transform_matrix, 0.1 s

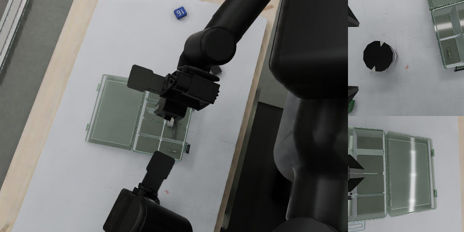R 281 -13 103, 34 11 -93, 6 -99 -10, 1. L 244 238 127, 0 0 -100, -99 16 0, 83. Camera 176 216 1103, 7 -22 -97, -96 -29 0
right matrix: 0.937 0.060 0.343 0.281 0.022 -0.993 0.114 -0.013 0.348 -0.100 -0.932 0.103; gripper: 0.001
left matrix: -0.159 -0.987 0.000 0.244 -0.987 0.159 0.001 0.238 -0.001 0.000 -1.000 0.127; gripper: 0.083

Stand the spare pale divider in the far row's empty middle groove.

right matrix: 0.937 0.076 0.341 0.281 0.073 -0.997 0.022 -0.013 0.341 0.004 -0.940 0.096; gripper: 0.000
left matrix: -0.160 -0.987 -0.001 0.243 -0.987 0.160 0.002 0.239 -0.001 0.001 -1.000 0.127; gripper: 0.085
